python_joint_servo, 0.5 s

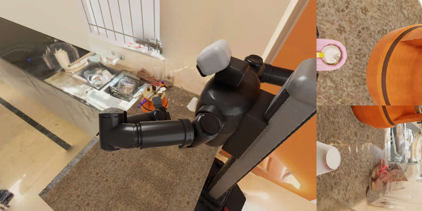R joints 81 -21 -9 -135 -16 -16 -2, 197 -271 105, 90 13 -42, 14 -99 -1, 86. L joints 65 128 34 -145 114 4 49, 315 103 115, 42 -27 -87, -54 -84 0, 43. Camera -93 565 987, 43 -50 -75, -76 -65 0
right.servo_j([1.408, -0.375, -0.155, -2.355, -0.278, -0.285, -0.028])
right.gripper.move(0.086)
left.servo_j([1.134, 2.232, 0.587, -2.526, 1.984, 0.067, 0.857])
left.gripper.move(0.043)

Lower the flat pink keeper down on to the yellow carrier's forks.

left.servo_j([1.157, 2.241, 0.584, -2.514, 1.968, 0.054, 0.857])
left.gripper.move(0.000)
